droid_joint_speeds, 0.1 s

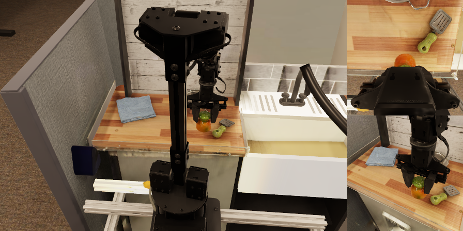R joints -10 -4 40 1 55 -12, 231 -45 86, -1 1 -100, 2 -100 -1, 29. Camera -325 -19 523, 78 7 -62, 8 -100 -1

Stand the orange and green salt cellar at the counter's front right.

[-0.42, 0.12, -0.02, -0.01, -0.11, -0.52, 0.62]
